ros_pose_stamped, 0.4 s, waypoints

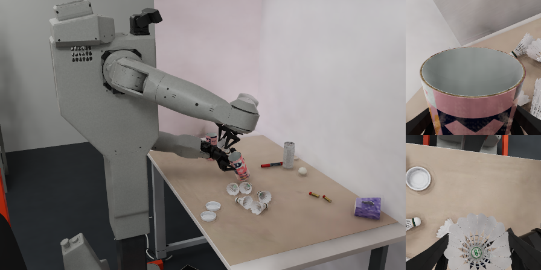R 443 -77 247, -43 17 -89, -3 98 20, 57. L 543 -35 110, 37 -93 -5, -82 -30 -48, 67. Camera -334 -1689 941, 36 87 -34, 92 -39 0
right_pose: {position: {x: 0.4428, y: -0.0770, z: 0.2470}, orientation: {x: 0.039, y: -0.970, z: -0.094, w: 0.220}}
right_gripper: {position: 0.0574}
left_pose: {position: {x: 0.5429, y: -0.0345, z: 0.1100}, orientation: {x: 0.481, y: -0.542, z: 0.648, w: 0.233}}
left_gripper: {position: 0.0675}

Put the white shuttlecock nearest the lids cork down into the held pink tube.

right_pose: {position: {x: 0.4611, y: -0.0600, z: 0.2670}, orientation: {x: 0.022, y: -0.965, z: -0.094, w: 0.245}}
right_gripper: {position: 0.0556}
left_pose: {position: {x: 0.5429, y: -0.0340, z: 0.1097}, orientation: {x: 0.481, y: -0.541, z: 0.649, w: 0.233}}
left_gripper: {position: 0.0609}
